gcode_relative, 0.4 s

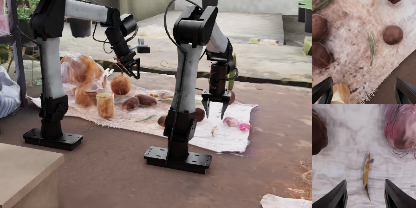R 290 -286 57, -2 1 -100, 3 -100 -1, 50. L 302 41 181, 18 -37 -91, -75 -65 11, 78. Camera -894 -436 524, 90 29 -34, 31 -95 1

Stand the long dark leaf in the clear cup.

T1 G91 G1 X-0.5 Y0.2 Z0.0 A-0.2 B0.0 C0.0 S38.6
T2 G91 G1 X13.9 Y-43.4 Z-22.6 A11.8 B9.6 C4.5 S67.5
